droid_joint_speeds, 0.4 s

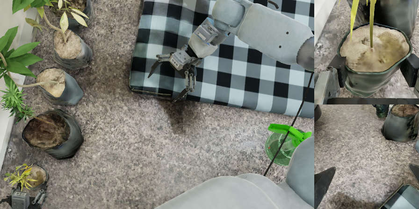R joints -24 44 -38 61 30 27 -72, 381 -146 191, -21 82 -53, 97 26 0, 101. L joints 81 -41 1 -71 -34 -26 16, 346 297 70, 71 -49 -51, -57 -82 0, 58. Camera 115 4 1329, 20 -10 -97, -47 -88 0

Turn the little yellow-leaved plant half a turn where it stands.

[0.00, 0.00, 0.00, 0.00, 0.00, 0.00, 0.00, 0.00, 0.19, -0.13, -0.07, -0.24, -0.04, 0.13, -0.54, 0.83]
